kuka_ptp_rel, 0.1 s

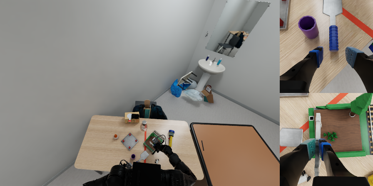R joints 15 40 -38 97 36 15 -34, 288 -99 110, 39 41 -82, 72 -69 0, 7. L joints 27 -55 46 100 -21 12 -12, 116 104 58, 52 -51 -69, -71 -70 -2, 41. Camera -75 47 1195, 70 1 -72, 4 -100 2

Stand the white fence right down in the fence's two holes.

R: PTP_REL {A1 0.79, A2 -1.65, A3 -1.01, A4 -1.32, A5 -0.88, A6 0.57, A7 0.23}
R: GRIP(0.0)
L: GRIP(41.6)
